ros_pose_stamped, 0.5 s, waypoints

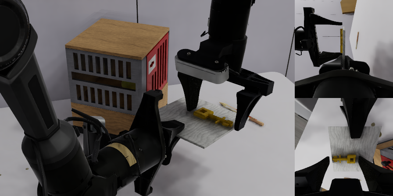R 302 -192 130, -7 11 -99, 85 52 0, 83. L 290 -117 125, 56 -82 -13, -7 11 -99, 4. Camera -233 103 509, 82 -27 -50, -32 -95 0
right_pose: {position: {x: 0.3023, y: -0.1924, z: 0.1298}, orientation: {x: -0.487, y: -0.871, z: -0.032, w: 0.057}}
right_gripper: {position: 0.0835}
left_pose: {position: {x: 0.2896, y: -0.1174, z: 0.1249}, orientation: {x: -0.221, y: 0.719, z: -0.629, w: 0.196}}
left_gripper: {position: 0.0037}

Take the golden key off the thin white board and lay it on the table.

right_pose: {position: {x: 0.3021, y: -0.1933, z: 0.1224}, orientation: {x: -0.492, y: -0.868, z: -0.033, w: 0.058}}
right_gripper: {position: 0.0841}
left_pose: {position: {x: 0.2900, y: -0.1170, z: 0.1251}, orientation: {x: -0.221, y: 0.719, z: -0.629, w: 0.196}}
left_gripper: {position: 0.0000}
